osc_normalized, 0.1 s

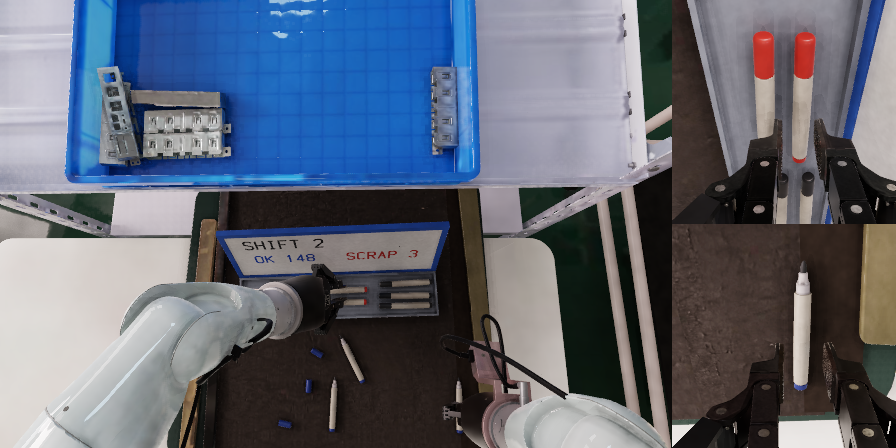R 310 -171 76, -9 1 -100, -1 -100 -1, 23. L 499 53 88, 15 -31 -94, 99 8 13, 18. Camera 452 25 871, 22 6 -97, 5 -100 -5

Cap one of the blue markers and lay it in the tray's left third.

[0.000, 0.000, 0.000, 0.000, 0.000, 0.000, 0.50, -0.048, 0.016, 0.058, -0.001, 0.038, 0.103, 0.64]
